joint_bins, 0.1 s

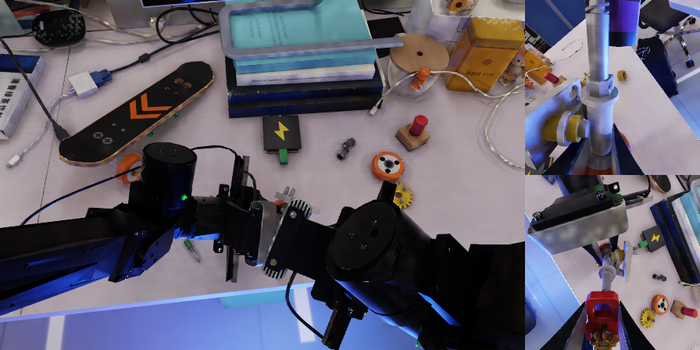R joints 56 70 56 -39 20 -18, 227 -73 163, 59 25 -76, 77 -45 45, 27. L joints -31 109 52 22 52 66, 296 -41 76, 0 -94 -35, -82 20 -53, 18. Camera 77 17 605, 49 -5 -87, -11 -99 0

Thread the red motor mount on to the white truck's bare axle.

127 129 128 130 127 127 0 128 128 128 128 128 128 0
